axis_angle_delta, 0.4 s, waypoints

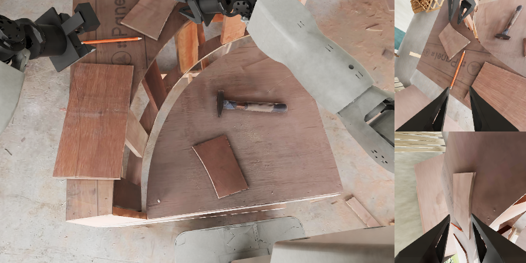R 750 171 45, 49 70 -51, -28 -43 -86, 42. L 600 396 98, 55 -43 -71, -83 -36 -42, 41. Camera 163 240 618, 35 -11 -93, -13 -99 7

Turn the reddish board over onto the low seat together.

right position: -0.3 -1.3 0.1; rotation: -0.47 0.83 -0.31 0.9; gripper: 4.3
left position: -2.8 0.5 -0.4; rotation: -0.65 -0.37 0.66 6.9; gripper: 4.2
